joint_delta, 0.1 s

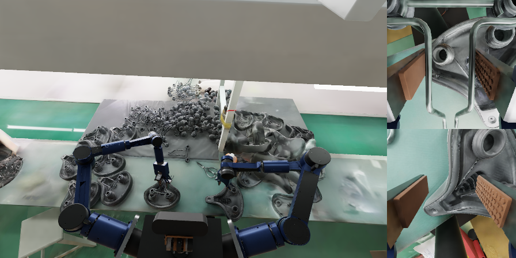R joints 8 46 -116 -77 -82 -57, 298 -238 139, -8 -11 -99, -59 -79 13, 54. L joints 0 57 -80 53 -86 -37, 269 151 164, -49 -10 -87, 24 94 -25, 48. Camera -78 -25 1224, 62 1 -79, 4 -100 3

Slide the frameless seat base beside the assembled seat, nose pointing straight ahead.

R500500500500500500499 L532453474485502386455
